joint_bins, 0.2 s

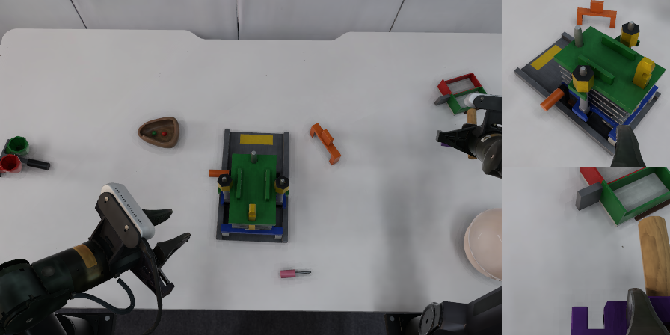R joints -22 102 -44 1 -9 -13, 386 -465 103, 62 -23 -75, -22 -97 12, 24. L joints -50 41 -23 -3 22 3, 152 118 254, 50 -64 -59, -78 -63 2, 40. Camera -1 1 858, 38 0 -92, -1 -100 0

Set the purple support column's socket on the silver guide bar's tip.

137 124 124 136 143 113 0 128 128 128 128 128 128 104
